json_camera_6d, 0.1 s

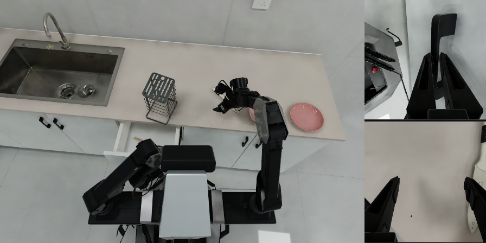R 189 -84 1102, -41 4 91, 70 -62 34, 71. L -209 247 1131, -19 -10 98, 9 -99 -8, 8. Camera 988, 2 -48 -88
{"right": {"position": [0.189, -0.084, 1.102], "rotation": [-0.580, -0.781, -0.230, 0.704, -0.623, 0.340], "gripper": 0.071}, "left": {"position": [-0.209, 0.247, 1.131], "rotation": [-0.979, -0.068, -0.194, 0.086, -0.993, -0.085], "gripper": 0.008}}

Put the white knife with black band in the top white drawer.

{"right": {"position": [0.219, -0.100, 1.109], "rotation": [-0.555, -0.804, -0.212, 0.734, -0.593, 0.331], "gripper": 0.072}, "left": {"position": [-0.210, 0.250, 1.133], "rotation": [-0.978, -0.073, -0.194, 0.088, -0.994, -0.069], "gripper": 0.000}}
